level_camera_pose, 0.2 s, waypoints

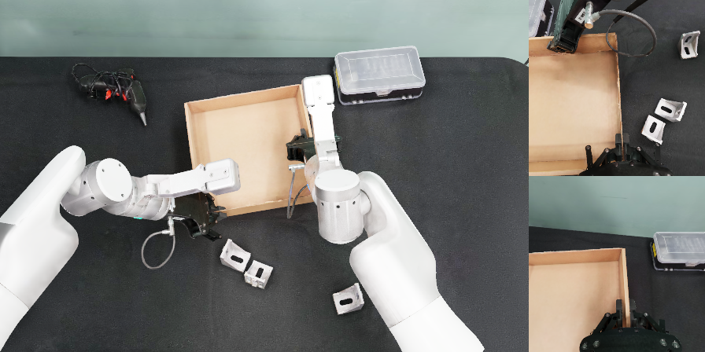R 74 981 548, -10 61 78, 99 -2 14, 9. L -74 1003 416, 60 78 19, 16 12 -98, 2. Camera 1088, 0 90 43, 100 0 0
R519745387490561578599498514009 L481751354560578519516512402002

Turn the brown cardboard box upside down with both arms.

R519737383490551586599498513003 L482745352560575528514524404000
